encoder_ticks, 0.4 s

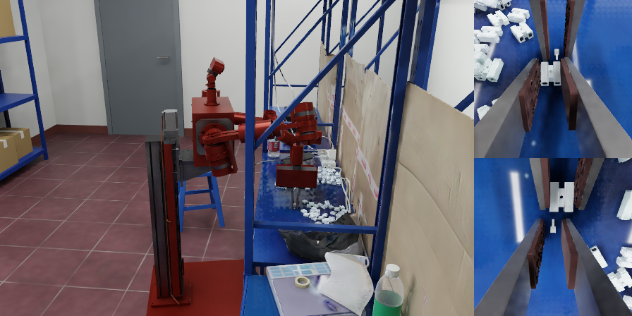R joints 13 74 -20 -95 102 73 -5, 376 -232 13, -1 0 -100, 98 -18 -1, 14. L joints 3 106 13 -63 -125 31 41, 388 -197 17, -14 -78 -61, -99 17 0, 16. Torso joints 586. Base. Camera -24 -1785 804, 10 93 -34, 99 -10 0
2192,2886,1818,972,3207,2877,1986,14,2082,3258,2198,1328,625,2404,2511,16,586,0,0,2048

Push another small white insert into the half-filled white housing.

2193,2873,1815,962,3206,2872,1984,12,2082,3258,2198,1328,625,2404,2511,8,586,0,0,2048
